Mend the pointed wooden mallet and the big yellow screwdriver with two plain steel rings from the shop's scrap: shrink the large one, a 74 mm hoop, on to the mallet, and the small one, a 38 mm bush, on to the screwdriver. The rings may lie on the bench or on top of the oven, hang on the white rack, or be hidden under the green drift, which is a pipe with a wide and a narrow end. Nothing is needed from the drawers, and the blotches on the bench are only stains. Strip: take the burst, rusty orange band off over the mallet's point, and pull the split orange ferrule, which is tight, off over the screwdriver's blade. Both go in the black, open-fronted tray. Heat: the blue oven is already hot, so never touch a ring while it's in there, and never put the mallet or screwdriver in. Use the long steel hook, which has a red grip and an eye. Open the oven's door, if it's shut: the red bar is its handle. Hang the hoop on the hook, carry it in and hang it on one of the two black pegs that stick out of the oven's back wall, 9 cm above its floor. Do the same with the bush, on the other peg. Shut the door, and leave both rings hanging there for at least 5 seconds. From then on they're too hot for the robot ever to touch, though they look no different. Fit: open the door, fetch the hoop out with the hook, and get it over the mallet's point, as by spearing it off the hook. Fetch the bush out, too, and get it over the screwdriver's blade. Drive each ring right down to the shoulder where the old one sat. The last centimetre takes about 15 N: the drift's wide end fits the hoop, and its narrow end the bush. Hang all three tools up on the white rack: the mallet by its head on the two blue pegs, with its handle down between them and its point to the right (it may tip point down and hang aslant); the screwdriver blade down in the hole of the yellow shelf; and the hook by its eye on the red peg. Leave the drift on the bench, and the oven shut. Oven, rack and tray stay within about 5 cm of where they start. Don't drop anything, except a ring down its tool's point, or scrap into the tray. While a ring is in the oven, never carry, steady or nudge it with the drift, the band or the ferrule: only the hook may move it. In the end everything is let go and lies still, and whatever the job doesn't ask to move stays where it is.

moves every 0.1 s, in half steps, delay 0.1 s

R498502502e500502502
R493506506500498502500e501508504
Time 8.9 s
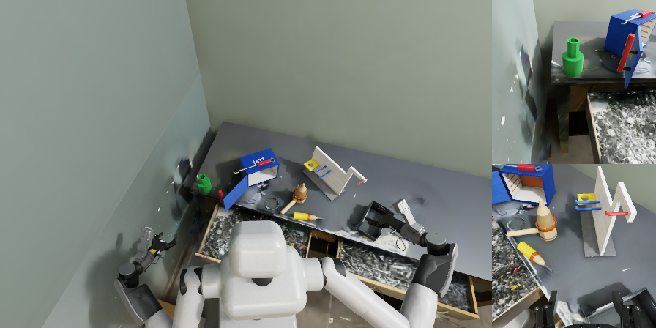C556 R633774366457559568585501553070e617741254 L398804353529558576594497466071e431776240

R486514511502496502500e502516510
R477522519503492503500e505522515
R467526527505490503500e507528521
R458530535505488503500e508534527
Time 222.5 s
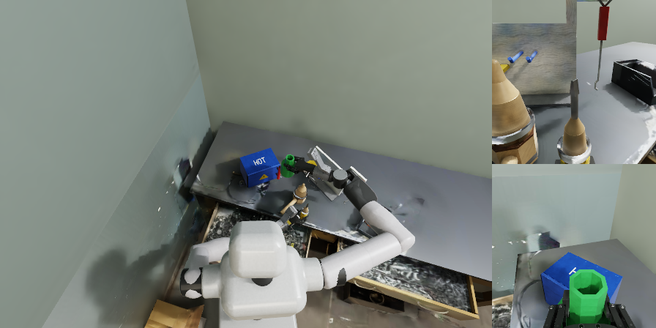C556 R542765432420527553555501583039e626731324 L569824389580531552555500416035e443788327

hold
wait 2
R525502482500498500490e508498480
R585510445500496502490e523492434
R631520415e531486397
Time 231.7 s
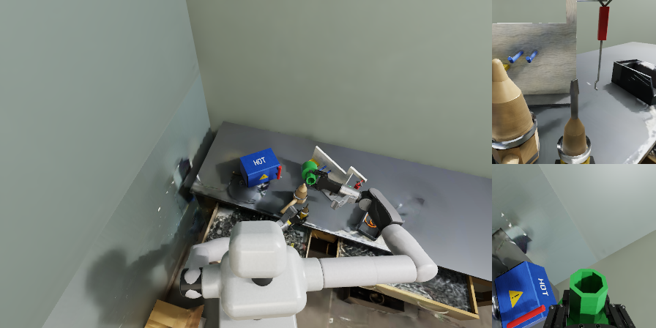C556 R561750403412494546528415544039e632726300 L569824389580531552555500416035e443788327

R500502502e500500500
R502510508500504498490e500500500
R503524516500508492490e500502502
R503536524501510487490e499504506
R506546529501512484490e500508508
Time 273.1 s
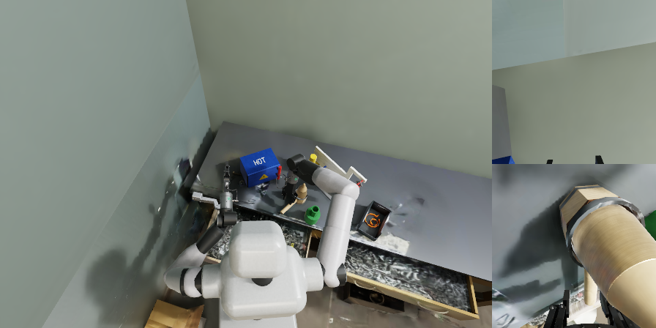C556 R548819404493594467562479425038e583717363 L468760425498492600515401492057e418789305

R511498502502494491500e492494502
hold
hold
hold
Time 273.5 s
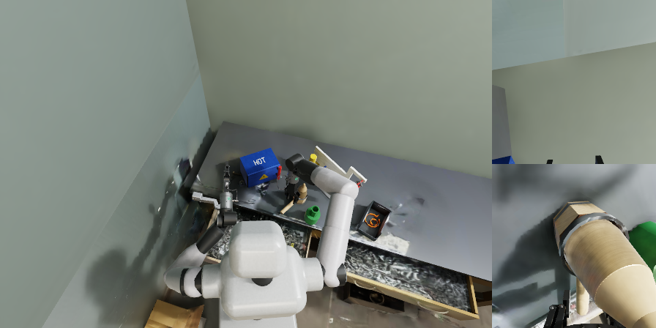C556 R551819404500595469564476427038e581715363 L468760425498492600515401492057e418789305

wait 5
R499512496
R501522494
R501530487
R501532485
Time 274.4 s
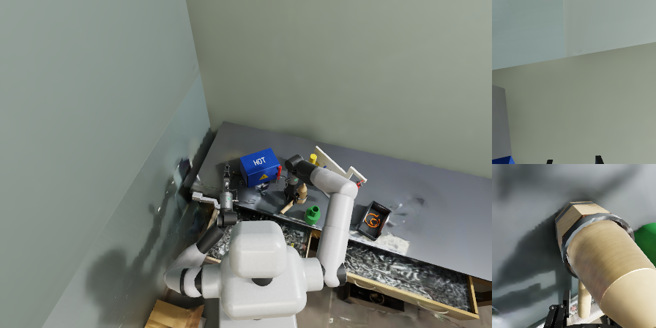C556 R551822404500595469564476427038e581716363 L468760425498492600515401492057e418789305

R501530485e491504504
R501530487e489504504
R504528489
R500518492
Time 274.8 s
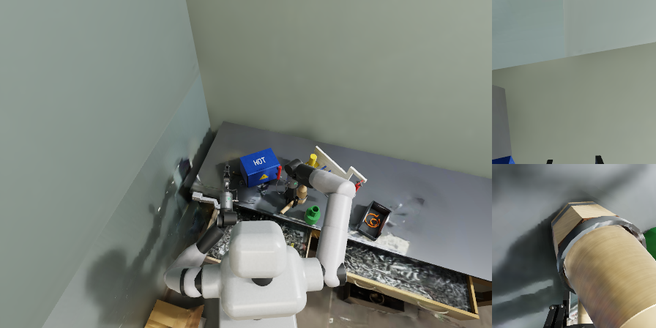C556 R551827402500595469564476427038e580717364 L468760425498492600515401492057e418789305

R501508494498498500461
R500502498500498500461
R500502498500500500475
R500502498500500500479
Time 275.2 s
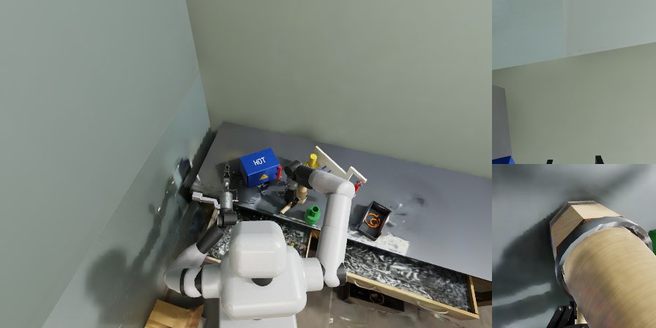C556 R551829401500595469564476427021e580718364 L468760425498492600515401492057e418789305

R500502500500500500479
R500502500500500500479
R500472498
R500442498
R501420506
R502418508
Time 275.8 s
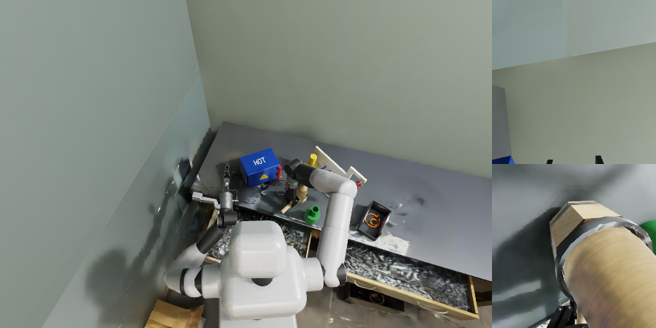C556 R551822400501595468565475428021e581714363 L468760425498492600515401492057e418789305

R501450506
R501480504
R502496500
R500496502
